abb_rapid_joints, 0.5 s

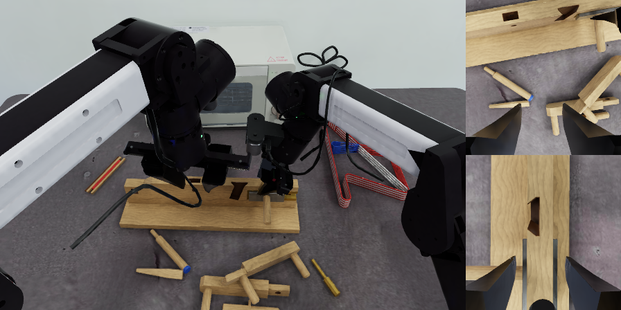R joints 25 137 127 -70 -19 -59, 440 -43 78, 2 38 -93, 100 -9 -1, 44. L joints -36 111 117 -85 -3 -21, 331 76 198, 19 -8 -98, -25 -97 3, 38. Camera -38 32 606, 73 -3 -69, -3 -100 0
T_ROB_R: MoveAbsJ [25.0,136.6,127.3,-69.7,-18.9,-59.0], vmax, fine, tool0;
T_ROB_R: g_MoveTo 44.4;
T_ROB_L: MoveAbsJ [-35.7,111.1,117.3,-84.6,-3.5,-21.1], vmax, fine, tool0;
T_ROB_L: g_MoveTo 38.0;

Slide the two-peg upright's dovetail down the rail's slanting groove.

T_ROB_R: MoveAbsJ [21.5,137.5,137.6,-79.3,-19.3,-60.5], vmax, fine, tool0;
T_ROB_R: g_MoveTo 44.8;
T_ROB_L: MoveAbsJ [-50.5,124.4,117.1,-80.7,-10.5,1.7], vmax, fine, tool0;
T_ROB_L: g_MoveTo 36.2;
